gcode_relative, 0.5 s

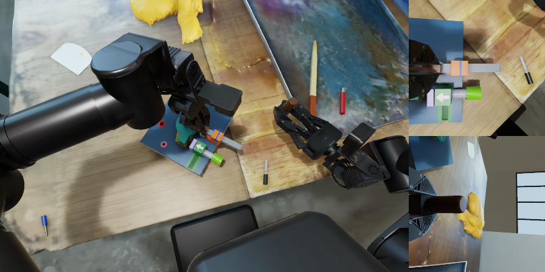R 376 -234 147, 90 40 -18, 40 -91 2, 26. L 388 -12 129, -16 -19 -97, -73 68 -1, 12. Camera 170 38 709, 31 -8 -95, -25 -97 0

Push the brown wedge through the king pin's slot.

T1 G91 G1 X0.0 Y0.0 Z0.0 A0.0 B0.0 C0.0 S0.0
T2 G91 G1 X2.5 Y2.7 Z0.0 A0.0 B0.0 C0.0 S0.0
